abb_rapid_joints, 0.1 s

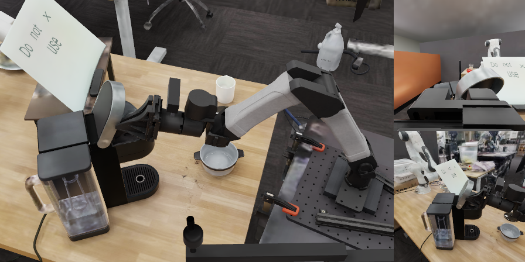R joints 27 124 81 56 -2 1, 563 296 342, 85 47 22, 49 -87 -1, 6. Camera 79 785 1050, 33 -59 -74, -87 -48 0
MoveAbsJ [27.2,124.4,81.0,56.3,-1.7,1.1], vmax, fine, tool0;
g_MoveTo 5.7;

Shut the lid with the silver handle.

MoveAbsJ [26.4,123.7,76.9,60.6,-2.1,0.6], vmax, fine, tool0;
g_MoveTo 0.0;
